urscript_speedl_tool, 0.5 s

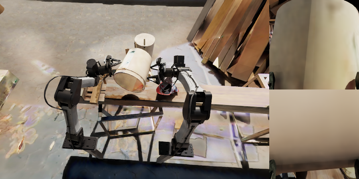R 109 681 568, -93 29 23, 26 7 96, 97. L -88 691 628, 97 -5 22, -4 -100 -5, 98. Camera 925, 1 84 54, 100 -1 0

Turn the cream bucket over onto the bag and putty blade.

speedl(in_tool([0.001, 0.000, -0.011, -0.02, -0.03, -0.04]), a=5) # right
rq_move(1) # right
speedl(in_tool([0.004, 0.001, -0.001, -0.01, 0.02, 0.02]), a=5) # left
rq_move(0) # left
